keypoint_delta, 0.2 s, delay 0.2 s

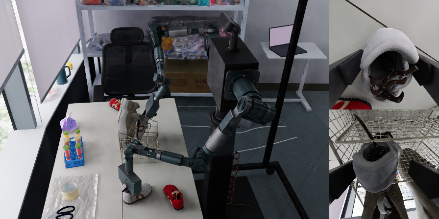R -129 1200 1646, -51 85 -12, 5 -11 -99, 80. L -179 1349 1184, -4 100 -4, -59 1 81, 65. Camera 1386, 0 56 83, 100 0 0

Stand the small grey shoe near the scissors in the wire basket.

R533439515511504505490496506 L501467501523500467475501532
